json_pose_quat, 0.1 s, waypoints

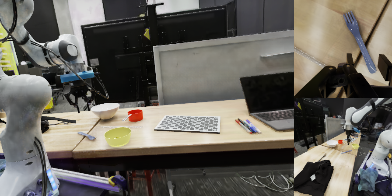R 339 36 138, -6 -8 -100, -63 77 -3, 43. Camera -376 -596 375, 90 37 -23, 36 -93 -11
{"arm": {"position": [0.339, 0.036, 0.138], "rotation": [0.040, 0.336, -0.941, 0.029], "gripper": 0.043}}

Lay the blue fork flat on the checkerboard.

{"arm": {"position": [0.340, 0.029, 0.117], "rotation": [0.009, 0.499, -0.866, 0.007], "gripper": 0.037}}
